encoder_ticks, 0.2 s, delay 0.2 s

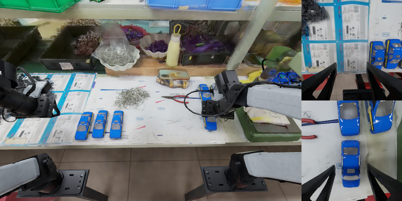R joints 7 72 34 -33 5 13, 250 -296 37, 34 -5 -94, -13 -99 0, 76. L joints 22 63 45 -54 8 20, 217 371 104, 33 -2 -94, 0 -100 2, 69. Camera -92 -7 552, 63 -3 -77, -2 -100 2
2125,2864,2436,1678,2106,2196,76,2296,2762,2559,1431,2138,2275,69

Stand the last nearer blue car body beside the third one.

2132,2883,2410,1719,2107,2203,77,2296,2762,2559,1431,2138,2275,70
